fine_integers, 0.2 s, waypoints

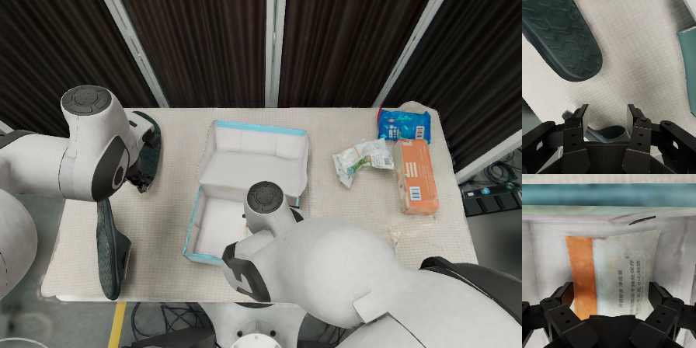R 379 8 15, 0 0 -100, -100 4 0, 85. L 437 341 185, -4 16 -99, -39 -91 -13, 44. Camera 189 -9 903, 39 5 -92, 11 -99 -1
37883,807,1516,21764,-22627,40,8495,43720,34102,18514,-29341,5846,1099,4389

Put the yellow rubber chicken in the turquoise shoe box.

37784,776,2495,21732,-22634,24,8500,43719,34105,18505,-29338,5850,1100,4398
